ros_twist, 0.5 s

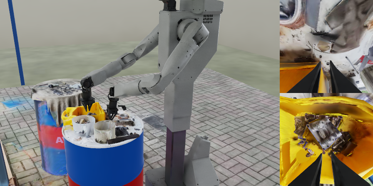R 671 -156 88, 0 6 -100, 97 25 1, 22. L 516 -58 37, 17 0 -99, -3 100 0, 21. Base. Camera 883 1726 900, -30 -89 -34, -95 32 0

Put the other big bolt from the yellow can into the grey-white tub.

right_twist: {linear: {x: -0.006, y: -0.027, z: -0.027}, angular: {x: -0.05, y: -0.01, z: 0.07}}
right_gripper: {position: 0.023}
left_twist: {linear: {x: 0.000, y: -0.001, z: -0.006}, angular: {x: 0.00, y: 0.00, z: 0.00}}
left_gripper: {position: 0.022}
cmd_vel: {linear: {x: 0.000, y: 0.000}, angular: {z: 0.000}}
